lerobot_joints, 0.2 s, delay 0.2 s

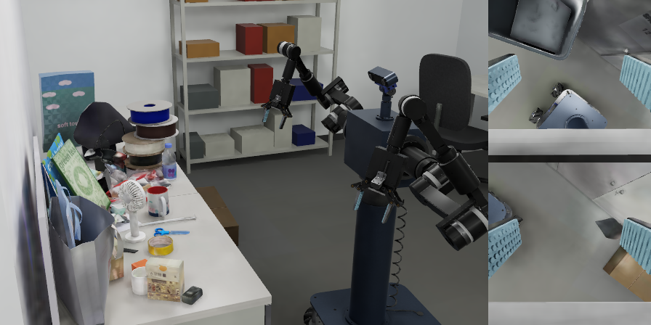R joints 52 0 -108 103 123 -20, 352 -487 204, 29 1 -96, 64 -75 19, 84. L joints -55 -1 -108 78 -127 119, 347 501 202, 28 2 -96, 63 -76 17, 84. Torso joints 81. Base. Head 0 26. Camera 1062 1846 911, -23 -91 -34, -97 24 0
{"right_j1.pos": 51.7, "right_j2.pos": 0.0, "right_j3.pos": -107.8, "right_j4.pos": 102.6, "right_j5.pos": 122.8, "right_j6.pos": -20.0, "right_grip.pos": 100, "left_j1.pos": -54.7, "left_j2.pos": -0.8, "left_j3.pos": -107.7, "left_j4.pos": 78.0, "left_j5.pos": -126.9, "left_j6.pos": 118.7, "left_grip.pos": 100, "t1.pos": 81.0, "forward.pos": 0.0, "left.pos": 0.0, "turn_left.pos": 0.0, "pan.pos": 0.0, "tilt.pos": 26.3}

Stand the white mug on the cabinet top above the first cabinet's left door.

{"right_j1.pos": 51.7, "right_j2.pos": 0.0, "right_j3.pos": -107.7, "right_j4.pos": 102.6, "right_j5.pos": 122.8, "right_j6.pos": -20.0, "right_grip.pos": 100, "left_j1.pos": -54.7, "left_j2.pos": -0.8, "left_j3.pos": -107.7, "left_j4.pos": 78.0, "left_j5.pos": -126.9, "left_j6.pos": 118.7, "left_grip.pos": 100, "t1.pos": 81.0, "forward.pos": 19.3, "left.pos": -4.3, "turn_left.pos": -1.6, "pan.pos": 0.0, "tilt.pos": 26.3}
